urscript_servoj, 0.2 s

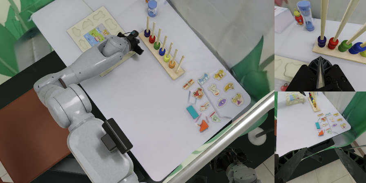R joints 35 -22 -67 -102 61 9 36, 388 -233 178, 20 53 -83, 93 -36 0, 78. L joints 101 -56 -93 -97 -51 46 21, 431 398 44, 61 15 -78, 24 -97 0, 0. Camera 15 -169 1780, 15 21 -97, 81 -59 0
servoj([0.6183, -0.3781, -1.1633, -1.7882, 1.0656, 0.1643, 0.6294]) # right
rq_move(2) # right
servoj([1.7631, -0.9733, -1.6313, -1.6911, -0.8832, 0.8047, 0.3659]) # left
rq_move(255) # left

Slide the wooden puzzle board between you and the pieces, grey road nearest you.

servoj([0.6399, -0.3489, -1.1765, -1.7941, 1.0500, 0.1704, 0.6297]) # right
rq_move(1) # right
servoj([1.7499, -0.9380, -1.5835, -1.6738, -0.9561, 0.7703, 0.4223]) # left
